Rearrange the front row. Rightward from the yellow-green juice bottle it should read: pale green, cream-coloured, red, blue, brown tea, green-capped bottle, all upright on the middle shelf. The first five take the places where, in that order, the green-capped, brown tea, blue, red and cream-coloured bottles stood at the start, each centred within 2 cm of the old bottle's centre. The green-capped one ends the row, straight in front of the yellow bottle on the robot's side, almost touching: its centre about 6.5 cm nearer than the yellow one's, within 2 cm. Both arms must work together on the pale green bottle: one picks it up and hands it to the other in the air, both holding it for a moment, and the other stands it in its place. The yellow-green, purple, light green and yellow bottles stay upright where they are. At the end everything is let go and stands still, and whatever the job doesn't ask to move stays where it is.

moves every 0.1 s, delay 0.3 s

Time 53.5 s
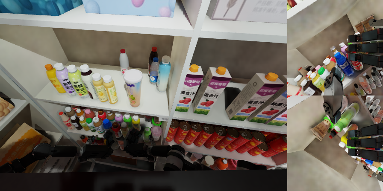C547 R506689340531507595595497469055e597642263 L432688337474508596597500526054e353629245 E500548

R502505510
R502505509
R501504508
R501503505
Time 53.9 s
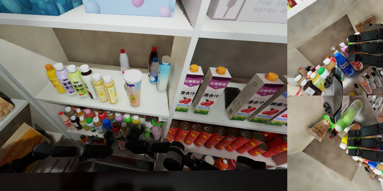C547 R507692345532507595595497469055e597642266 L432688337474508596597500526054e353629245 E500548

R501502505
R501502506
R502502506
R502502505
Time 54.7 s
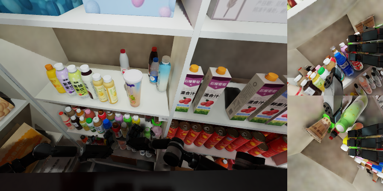C547 R508694350532507595595497469055e598642270 L432688337474508596597500526054e353629245 E500548

R499500500500501500460
R500500500500500500487
R500501500500500500487
hold
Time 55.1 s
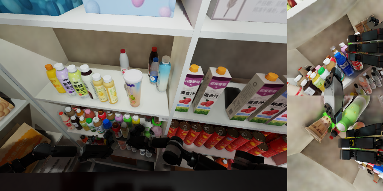C547 R508694352532506595595497468016e597642271 L432688337474508596597500526054e353629245 E500548

hold
hold
R502495501501500502500
R503489502502500504500
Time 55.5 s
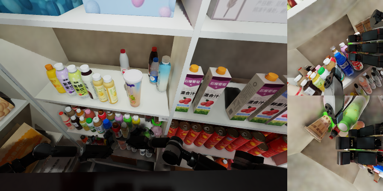C547 R508694352532506594595497468000e597642271 L432688337474508596597500526054e353629245 E500548

R503489504502500504500
R501494503e508501504
hold
hold
hold
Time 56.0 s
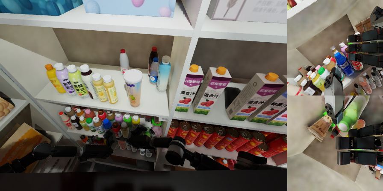C547 R509691352532507594595501467000e600642271 L432688337474508596597500526054e353629245 E500548

hold
hold
hold
R494502499498501501500
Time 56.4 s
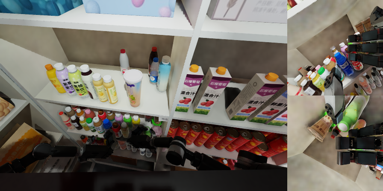C547 R509691352532507594595501468000e601642272 L432688337474508596597500526054e353629245 E500548

R488504498497502501500
R487503498497502501500
R493503499
R498505500
R500503500500500500540
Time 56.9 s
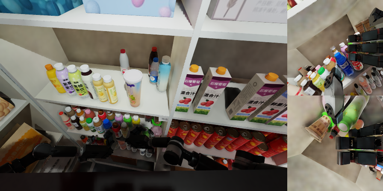C547 R506692351534510594594501466000e598642272 L432688337474508596597500526054e353629245 E500548

R500501500500500500540
R500500500500500500525
R500501499499500500510
hold
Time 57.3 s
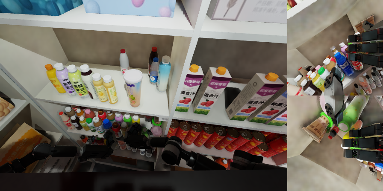C547 R505693352535511593594501465035e596641272 L432688337474508596597500526054e353629245 E500548

hold
hold
hold
R503500495500500500522
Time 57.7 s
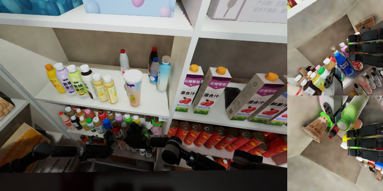C547 R505693352534511593594501465052e596641272 L432688337474508596597500526054e353629245 E500548

R505500490500500500522
R505501488500500500505
R503507493
R501513498500501500500
R499514500
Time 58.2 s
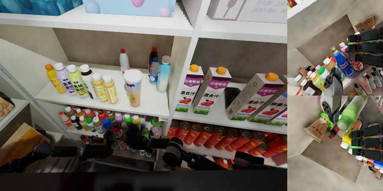C547 R506692349534511593594502465074e597642270 L432688337474508596597500526054e353629245 E500548

R499514500500502500500
R499514499
R499512499
R499512500
